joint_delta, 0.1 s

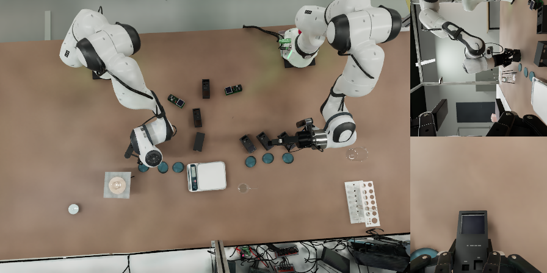R joints 63 35 -39 -119 13 129 136, 472 -345 37, -17 -30 -94, -88 48 1, 41. L joints -18 17 19 -131 -92 87 -124, 496 260 288, 3 -100 0, 0 0 -100, 68. Camera 584 -39 1525, -11 1 -99, 7 100 0

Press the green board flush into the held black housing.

R494577500580471415519460 L500500500500500500500501
